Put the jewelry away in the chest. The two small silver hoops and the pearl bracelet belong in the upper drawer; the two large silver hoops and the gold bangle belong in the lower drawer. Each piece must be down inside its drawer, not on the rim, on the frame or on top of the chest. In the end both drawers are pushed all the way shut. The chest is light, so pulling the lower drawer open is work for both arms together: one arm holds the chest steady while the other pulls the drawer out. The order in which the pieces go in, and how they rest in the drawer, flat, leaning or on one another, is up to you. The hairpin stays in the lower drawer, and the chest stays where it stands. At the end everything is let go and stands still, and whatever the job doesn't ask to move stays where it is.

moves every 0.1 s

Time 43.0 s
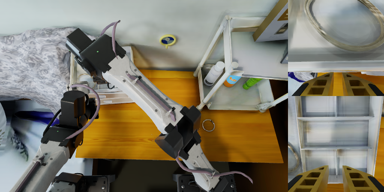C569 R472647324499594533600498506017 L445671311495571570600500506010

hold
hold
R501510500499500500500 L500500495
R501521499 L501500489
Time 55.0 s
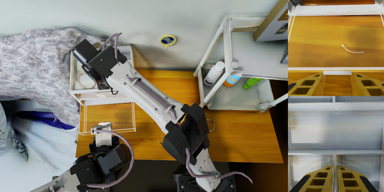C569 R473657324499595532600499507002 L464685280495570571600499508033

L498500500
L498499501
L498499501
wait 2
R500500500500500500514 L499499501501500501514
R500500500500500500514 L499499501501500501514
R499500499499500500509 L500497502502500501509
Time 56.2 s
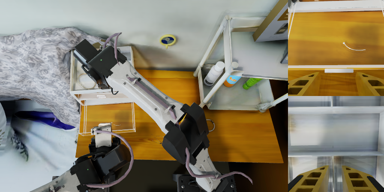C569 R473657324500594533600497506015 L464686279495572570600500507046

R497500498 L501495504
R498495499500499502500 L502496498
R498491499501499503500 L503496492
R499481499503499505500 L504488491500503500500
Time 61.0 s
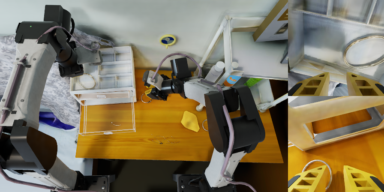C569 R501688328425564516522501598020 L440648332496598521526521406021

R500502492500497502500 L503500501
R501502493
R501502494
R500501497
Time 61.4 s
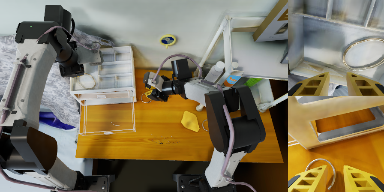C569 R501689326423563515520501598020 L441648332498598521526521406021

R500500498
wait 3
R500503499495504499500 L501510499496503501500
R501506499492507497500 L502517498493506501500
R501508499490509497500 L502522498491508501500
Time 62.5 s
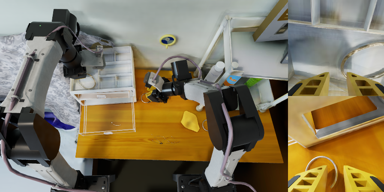C569 R502691326425564514526508596020 L441655333498599513519514403021

R500509501497503497500 L501512496494504500500
R500506501498502498500 L501511497495503500500
R500506501498502498500 L501510497495502500500
R500506501498502498500 L501509497496502500500
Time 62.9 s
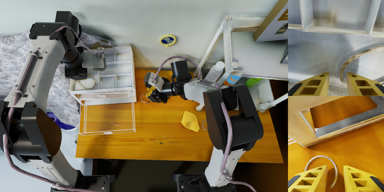C569 R502692326425564514526509596020 L442658333498600510516510402021

R500506500498502498500 L501506497497501500500
R500506500498502498500 L501505496497501500500
R500506500498502498500 L501505496497501500500
R500506500498501497500 L501505496497501500500
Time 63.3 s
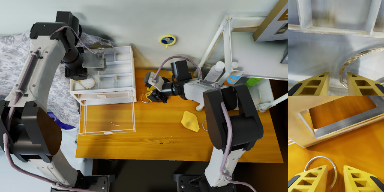C569 R502692326425564515527510596020 L442658333498600509516510402021

R500506500499501497500 L501505496497501500500
R500505500 L501505496497501500500
R500505499 L501505496497501500500
R500505499 L501504497
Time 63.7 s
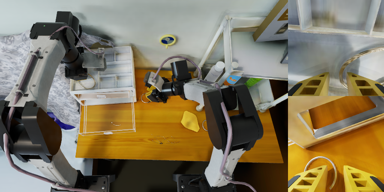C569 R502692326425564515527510596020 L442658333498600509515510402021

R500505499 L501504497
R501505499 L501504497
R501505499 L500504498
R501504499 L500504498
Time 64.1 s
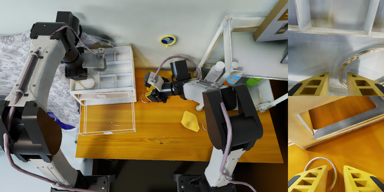C569 R501692326425565515527510596020 L442658332498600509515509402021

R501504499 L500504498
R501504499 L500504498
R501504499 L500504498
R501504499 L500504498
R501504499 L500504498
R501504499 L500504498
R501505499504496498500 L500504498
R501506499509492497500 L500504498
R501506499508492497495 L500504498498500500495
R501506498506494497495 L500504498498500500495
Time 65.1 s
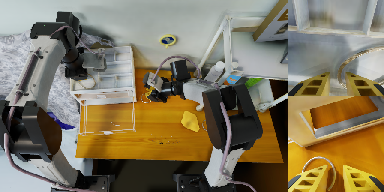C569 R501692327425565515524505597019 L442658332498600508515508401019

R502505498504496498495 L500504499499500500495
R502505497502497498495 L500503500499500500495
R502505497501498499495 L500503500499500500495
R501504497501498499495 L500503502500500500495
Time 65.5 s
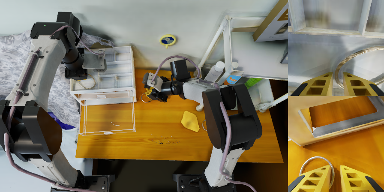C569 R501692327426565516522501598011 L442659331498600506515507401010

R501504496500499500495 L500503502501500500495
R501504495499499500495 L499503503501500500495
R501504494499499500495 L499503503501499500495
R501504494 L499503503501499500495
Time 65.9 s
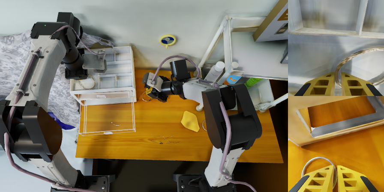C569 R501692328426565516521500598003 L442659331498600506514506401006

R501504494 L499503503501499500495
R501504494 L499503503501499500495
R501504494498499500508 L499503503501499500508
R500494495500499500500 L499494503504499500500
R500485496502499501500 L499485504507499500500
R508469494 L499470505513499500500
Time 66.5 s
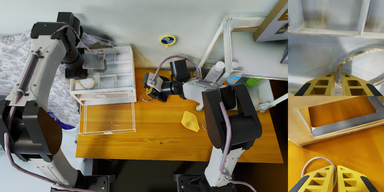C569 R502692327426566515521501598003 L442659332498600507514507401006

R515454492 L499455504517499500500
R513456499505499502500 L499456501516499500500
R506457512511499505500 L499460500514499500500
R502461515512500506500 L499469499510499500500
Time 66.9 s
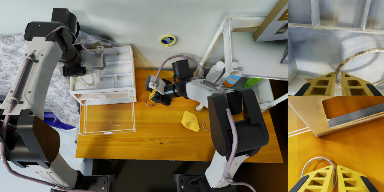C569 R505690321430571509521508598003 L442653333498599515514515402006

R500463515511500507500 L499477498507499500500
R499463515511500507500 L499478498507499500500
R499462514511500507500 L499479499507500500500
R498465513510499507500 L499483499505500500500
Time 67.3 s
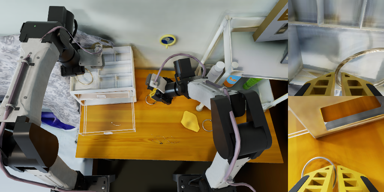C569 R506686323429569513521503598003 L442649332498598520514520403006

R497473509507499506500 L499492500
R497484505504499504500
R497491504502499502500
R498494504
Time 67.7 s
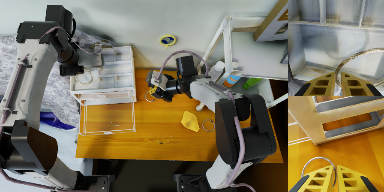C569 R505682325426566515520500598003 L442647332498598521514521403006

R499496503
hold
hold
hold
R500489492499508499500
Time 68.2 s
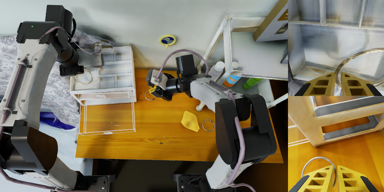C569 R505680325426565516520499598003 L442647332498598521514521403006

R500479484497515498500
R501473475494522496500
R498478469490526495500
R498486468487528494500
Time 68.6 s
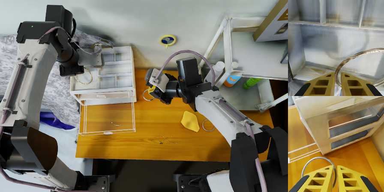C569 R503666319430565530536496593003 L442647332498598521514521403006

R500491470486531493500
R499497472486532493500
R498502475487534493500
R493509475487535493500
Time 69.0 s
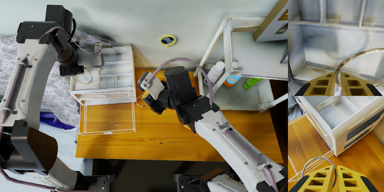C569 R498657309440569540557501582003 L442647332498598521514521403006

R489514475488536492500
R484520477489535492500
R482522483491535493500
R487517494495531494500
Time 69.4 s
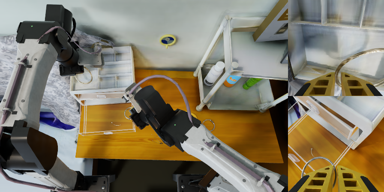C569 R489660299454577544574506567003 L442647332498598522514522403006

R484517497496530494500
R480518494497530494500
R480517494498526495500
R479521495498529495500
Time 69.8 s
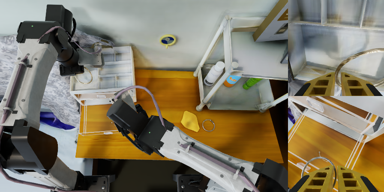C569 R481663294467582548586505550003 L442647332498598521514521403006

R478523496499531495500
R483521498500525496500
R491526505501525496500
R497528511501524496500
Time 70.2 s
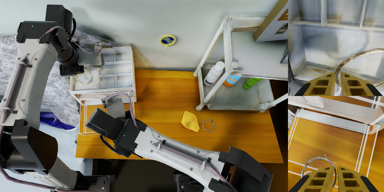C569 R474668293480585549595504531003 L442647332498598521514521403006

R496529510502521495500
R499529507502517495500
R500525507502514496500
R500522507502513496500
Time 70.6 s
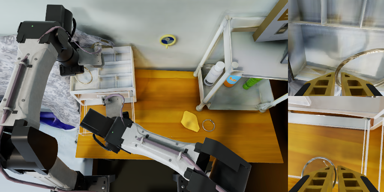C569 R473674294489586550599503517003 L442647332498598521514521403006

R501521506502511495500
R502520506503509495500
R502520505503507495500
R502520505503506495500
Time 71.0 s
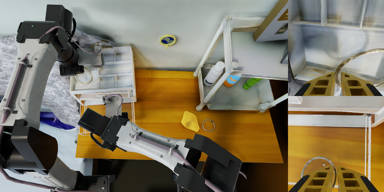C569 R472677295492587549599503511003 L442647332498598521514521403006

R502520506504506495500
R502518506504505495500
R502515505504504495515
R502512505504503495515
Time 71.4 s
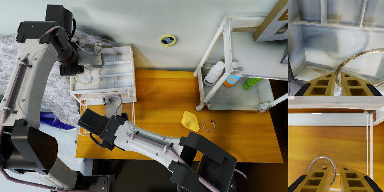C569 R472679296494587549600502509009 L442647332498598521514521403006

R502511505504503496509
R503512504504503495500
R504512504504503495500
R504510503503503496500
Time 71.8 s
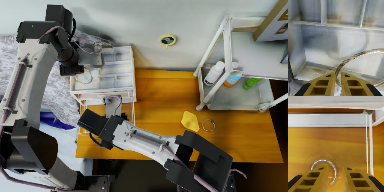C569 R472681297497586550600500507018 L442647332498598521514521403006

R502504501503502498500
hold
hold
R501502499
